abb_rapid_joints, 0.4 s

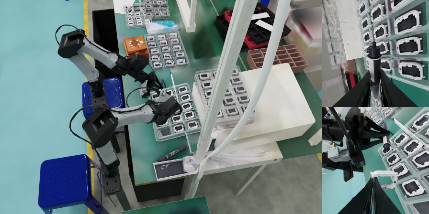R joints 20 89 57 -37 -49 -21, 256 1 135, -4 79 -61, 76 -37 -53, 4. L joints -13 71 27 7 11 90, 325 118 99, 72 -37 -59, -58 14 -80, 19. Camera 124 -696 1204, 13 53 -84, 97 -25 0
T_ROB_R: MoveAbsJ [20.1,88.5,56.8,-36.8,-49.4,-20.8], vmax, fine, tool0;
T_ROB_R: g_MoveTo 3.9;
T_ROB_L: MoveAbsJ [-13.3,71.0,26.9,7.2,11.3,90.0], vmax, fine, tool0;
T_ROB_L: g_MoveTo 18.6;

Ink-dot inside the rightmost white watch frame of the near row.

T_ROB_R: MoveAbsJ [24.5,88.6,56.2,-44.8,-22.2,-40.0], vmax, fine, tool0;
T_ROB_R: g_MoveTo 0.0;
T_ROB_L: MoveAbsJ [10.5,81.0,44.1,-23.1,4.2,100.0], vmax, fine, tool0;
T_ROB_L: g_MoveTo 0.0;
